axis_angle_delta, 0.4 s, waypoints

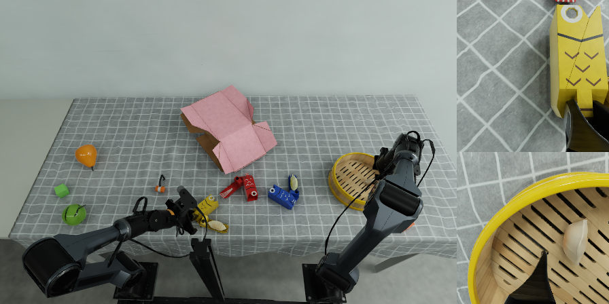R 340 -528 75, 5 -2 -100, -97 22 -5, 53. L 192 132 46, 37 -41 -83, -73 -68 1, 12. Camera -154 -21 939, 57 3 -82, 2 -100 -2

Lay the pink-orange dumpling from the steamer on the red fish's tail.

right position: -0.4 -0.1 -4.6; rotation: 0.42 0.62 -0.66 5.5; gripper: 5.4
left position: 0.0 0.0 0.0; gripper: 0.0
